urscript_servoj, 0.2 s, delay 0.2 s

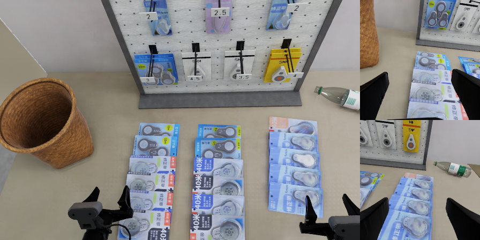R joints 6 7 -1 0 19 -4, 181 -287 183, 94 5 -33, 7 -100 6, 84. L joints 5 3 -2 -13 24 6, 179 292 177, 95 0 -32, 6 -98 17, 90. Camera 4 -2 927, 48 13 -87, 8 -99 -11
servoj([0.1054, 0.1261, -0.0241, -0.0029, 0.3362, -0.0627]) # right
rq_move(41) # right
servoj([0.0949, 0.0526, -0.0405, -0.2225, 0.4244, 0.0964]) # left
rq_move(25) # left

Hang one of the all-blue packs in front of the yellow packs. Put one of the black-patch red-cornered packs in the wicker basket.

servoj([0.1610, 0.3486, -0.0848, -0.1502, 0.3408, -0.2613]) # right
rq_move(44) # right
servoj([0.0716, 0.5093, -0.2299, -0.1990, 0.5585, 0.1022]) # left
rq_move(29) # left
